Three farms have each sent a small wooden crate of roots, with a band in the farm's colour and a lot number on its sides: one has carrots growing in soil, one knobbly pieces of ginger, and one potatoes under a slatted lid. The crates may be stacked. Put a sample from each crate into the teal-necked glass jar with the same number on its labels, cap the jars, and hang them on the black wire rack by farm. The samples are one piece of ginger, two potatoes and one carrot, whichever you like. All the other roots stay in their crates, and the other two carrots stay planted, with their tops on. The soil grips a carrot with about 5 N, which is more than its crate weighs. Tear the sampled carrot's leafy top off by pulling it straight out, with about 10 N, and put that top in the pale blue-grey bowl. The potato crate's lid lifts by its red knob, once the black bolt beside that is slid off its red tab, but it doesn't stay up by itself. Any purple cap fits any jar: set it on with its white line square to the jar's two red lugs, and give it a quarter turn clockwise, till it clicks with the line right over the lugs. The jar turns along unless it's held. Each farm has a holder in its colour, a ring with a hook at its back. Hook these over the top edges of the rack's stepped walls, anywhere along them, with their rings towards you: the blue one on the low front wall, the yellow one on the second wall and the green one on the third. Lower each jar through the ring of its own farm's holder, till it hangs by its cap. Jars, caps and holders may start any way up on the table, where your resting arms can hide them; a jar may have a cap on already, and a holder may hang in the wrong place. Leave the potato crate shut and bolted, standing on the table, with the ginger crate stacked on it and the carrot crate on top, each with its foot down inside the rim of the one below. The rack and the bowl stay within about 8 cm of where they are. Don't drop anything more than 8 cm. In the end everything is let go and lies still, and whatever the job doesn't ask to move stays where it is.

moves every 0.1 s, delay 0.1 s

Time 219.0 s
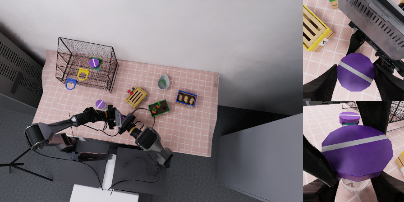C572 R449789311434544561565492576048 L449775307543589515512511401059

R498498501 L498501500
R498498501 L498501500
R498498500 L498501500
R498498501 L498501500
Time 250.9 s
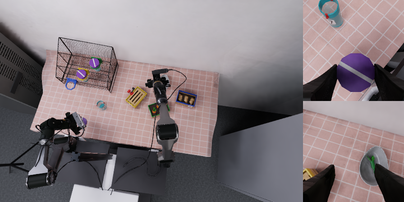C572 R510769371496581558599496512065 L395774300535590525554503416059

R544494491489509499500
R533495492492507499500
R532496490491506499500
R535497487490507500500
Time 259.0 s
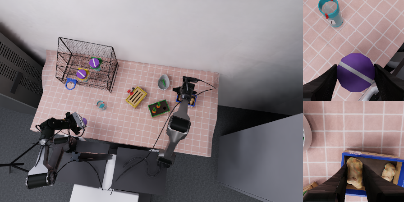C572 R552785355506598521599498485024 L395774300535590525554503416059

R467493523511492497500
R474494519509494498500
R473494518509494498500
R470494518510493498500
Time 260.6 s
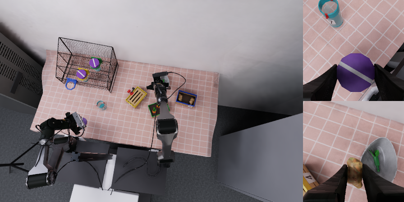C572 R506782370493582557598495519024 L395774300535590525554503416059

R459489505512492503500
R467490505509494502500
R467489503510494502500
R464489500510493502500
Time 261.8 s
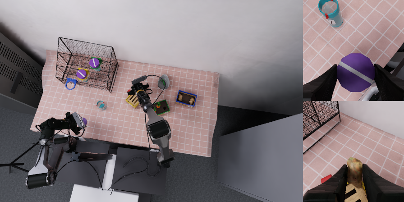C572 R473778366472565570591496541024 L395774300535590525554503416059

R461487488511492506500
R468488491509493505500
R468488489509493505500
R467488486509493506500
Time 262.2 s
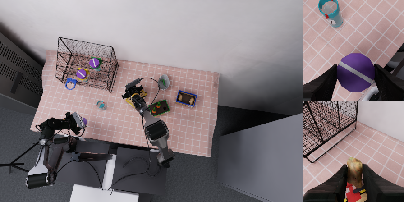C572 R462777362463558573588496548024 L395774300535590525554503416059

R462489482510491507500
R470490486508493506500
R472490484508494506500
R470491481508493506500
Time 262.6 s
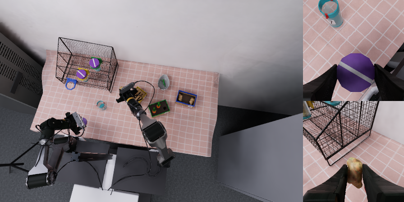C572 R452775356453549573583497555024 L395774300535590525554503416059

R466491477508491507500
R473492482507493506500
R474494480507493506500
R473495475507492507500
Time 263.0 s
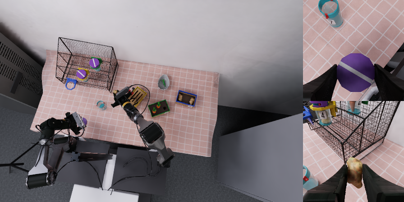C572 R442773349444541572579497562024 L395774300535590525554503416059

R470496472507491508500
R470495468507491508500
R473495470507491508500
R478496473506492507500
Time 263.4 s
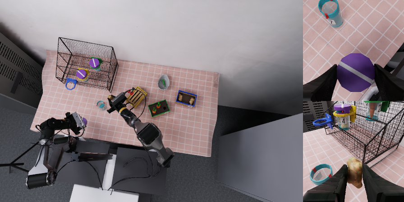C572 R433772339435531569572498569024 L395774300535590525554503416059

R483496478504494506500
R487497481504495505500
R490497484503496505500
R491498487502496504500
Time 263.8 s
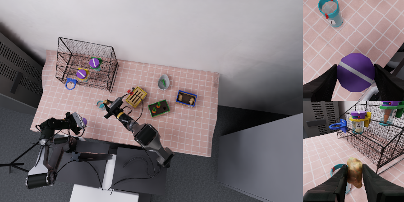C572 R429772332429525566568499574024 L395774300535590525554503416059

R494499491501498503500
R495499492501498503500
R495499492502498503500
R496499492502498503500
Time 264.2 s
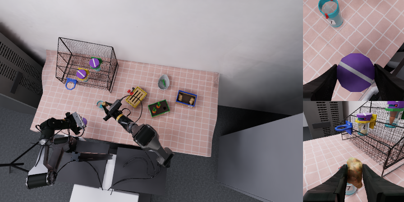C572 R427772330427523564566499575024 L395774300535590525554503416059

R496499491501498503500
R496499492501498503500
R497499495
R498499497
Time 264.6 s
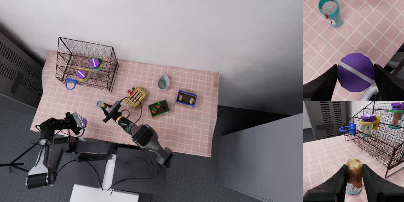C572 R426772327425521563565499576024 L395774300535590525554503416059

hold
hold
hold
hold
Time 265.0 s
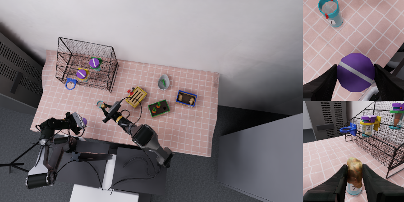C572 R426771327425520563564499576024 L395774300535590525554503416059

R490497508
R481495517
R473496523
R473499523
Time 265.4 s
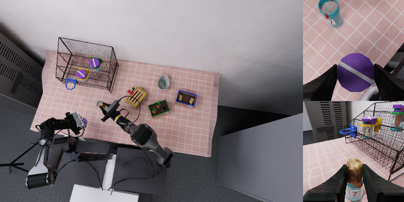C572 R420770332425518563564500576024 L395774300535590525554503416059

R480502517
R488510510
R494515505
R496517503
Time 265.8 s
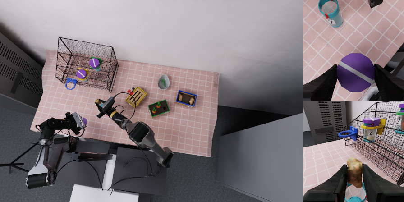C572 R416773335425520563564500577024 L395774300535590525554503416059

R497512503
R496504504
R496501504
R497501503
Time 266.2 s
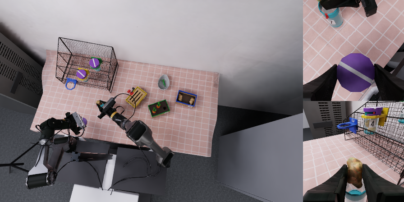C572 R416779335425521563564500576024 L395774300535590525554503416059

R498503503
R498504502
R497502502
R497499502
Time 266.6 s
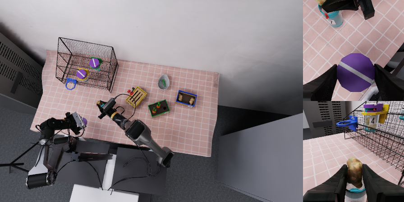C572 R416781335425521563565500576024 L395774300535590525554503416059

R498497502
R498497502
R498498502
R498498502
R498497501
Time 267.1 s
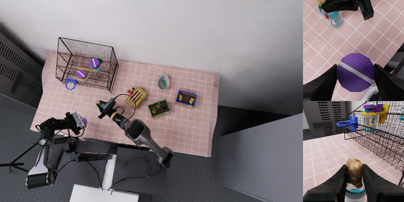C572 R416781335425520563565500576024 L395774300535590525554503416059

R498498500
hold
hold
hold
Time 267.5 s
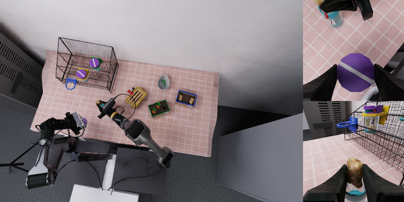C572 R415780336425520563564500577024 L395774300535590525554503416059

hold
R500500500500500500526
R500500500500500500526
R500500500500500500516
hold
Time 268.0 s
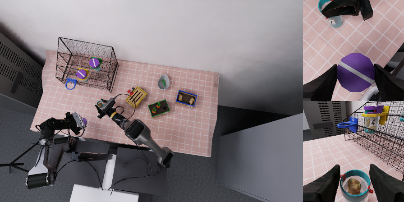C572 R415780336425520563564500577049 L395774300535590525554503416059

hold
hold
hold
hold
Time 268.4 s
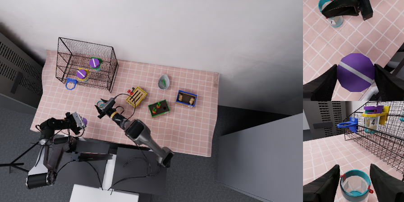C572 R415780336425520563564500577049 L395774300535590525554503416059

hold
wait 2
R508489494500500500528 L500496514500502500490
R515477488500500500528 L499492528501503500490
R515478488500500500515 L499491530502503500490
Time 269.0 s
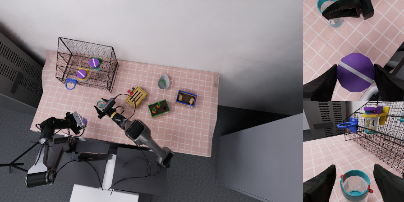C572 R417777334425519563564500577075 L395774301536591522552500415059

R516494487497500497500 L498489536503503500490
R518512486494500493500 L498488540503503500490
R520523485492500491500 L498487544503503501490
R517528487492500491500 L498487545504503501490
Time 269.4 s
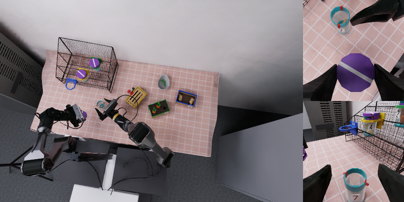C572 R421777330425524562564500577076 L394771313537591521549500413059

R514528490493500492500 L498488541503503500490
R512526493494500493500 L498489536503503500490
R509520496495500494500 L498492524503502500490
R507521498496500495500 L498493520
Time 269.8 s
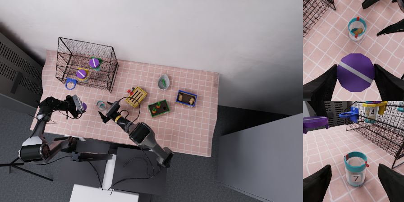C572 R424782327427532560563500577076 L393768324538590520546501411059

R506520499496501495500 L498494518502501500490
R506520499496501495500 L498494518
R505517500496501496500 L499494516
R505515501497501497500 L499495513502501500490
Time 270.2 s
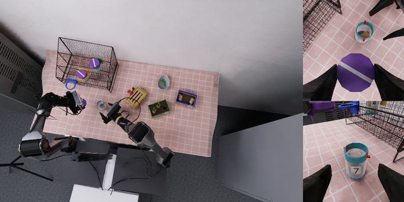C572 R425787327428536559563500578076 L393767329538590521545502411059

R503513502497501497500 L499495511
R501511503498501498500 L499495510
R500510504 L499494510
R500509504 L500495509501501500490
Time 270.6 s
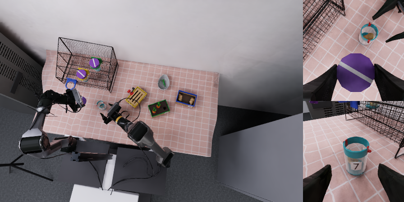C572 R424790327428538558563500578076 L392766332538590521544502410059

R501507503 L500496507
R502505503 L500497504
R502504502 L500497502
R502503502 L500497501
